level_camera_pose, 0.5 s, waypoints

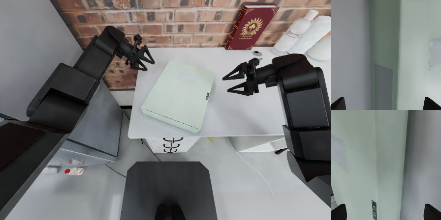R 260 337 319, -73 65 22, 60 76 -25, 65. L -77 339 437, 76 64 -9, 61 -76 -24, 65. Base. Camera 422, 0 86 50, 100 0 0
R565584330427565522560576475065 L481585359576564491561424476065 B500500500

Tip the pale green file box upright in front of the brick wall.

R565584330427565522560576475066 L481585359576564490561424476066 B525497499
